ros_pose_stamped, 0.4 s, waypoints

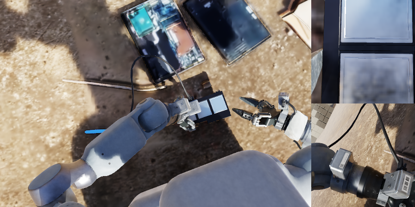R 222 -230 298, 69 70 -19, 31 -52 -80, 101. L 262 -136 59, -4 -53 -85, -100 2 4, 85. Camera 130 62 1452, 15 -6 -99, -35 -94 0
right_pose: {position: {x: 0.2224, y: -0.2302, z: 0.2981}, orientation: {x: -0.770, y: 0.060, z: -0.409, w: 0.486}}
right_gripper: {position: 0.1012}
left_pose: {position: {x: 0.2620, y: -0.1356, z: 0.0587}, orientation: {x: 0.675, y: -0.684, z: 0.181, w: 0.209}}
left_gripper: {position: 0.0849}

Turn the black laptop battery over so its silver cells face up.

right_pose: {position: {x: 0.2225, y: -0.2303, z: 0.2981}, orientation: {x: -0.770, y: 0.060, z: -0.409, w: 0.486}}
right_gripper: {position: 0.1014}
left_pose: {position: {x: 0.2634, y: -0.1347, z: 0.0266}, orientation: {x: 0.672, y: -0.694, z: 0.179, w: 0.188}}
left_gripper: {position: 0.0658}
